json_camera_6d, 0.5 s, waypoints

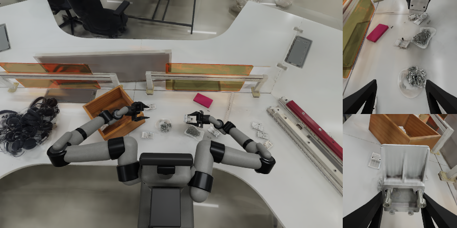R 104 32 1154, -94 -1 33, 6 -99 14, 44. L -144 -9 1116, 84 7 54, 7 97 -22, 61. Camera 1229, 2 -48 -88
{"right": {"position": [0.104, 0.032, 1.154], "rotation": [-0.330, -0.147, -0.932, 0.056, -0.989, 0.136], "gripper": 0.044}, "left": {"position": [-0.144, -0.009, 1.116], "rotation": [0.545, -0.221, -0.809, 0.067, 0.973, -0.222], "gripper": 0.061}}

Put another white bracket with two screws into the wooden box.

{"right": {"position": [0.041, 0.001, 1.136], "rotation": [-0.021, 0.019, -1.000, 0.033, -0.999, -0.019], "gripper": 0.000}, "left": {"position": [-0.026, 0.001, 1.100], "rotation": [0.111, 0.002, -0.994, -0.030, 1.000, -0.002], "gripper": 0.062}}
